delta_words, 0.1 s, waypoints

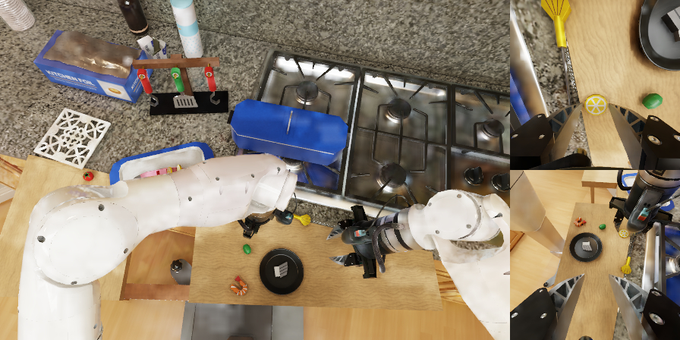R 182 727 120, -53 85 -3, -6 0 100, 42. L -2 833 221, -8 100 3, -38 -1 -93, 44. Camera 849, 0 92 40, 100 0 0

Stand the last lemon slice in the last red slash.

R tipaway 0 open 1 L left 1 down 2 near 1 tipaway 0 close 1
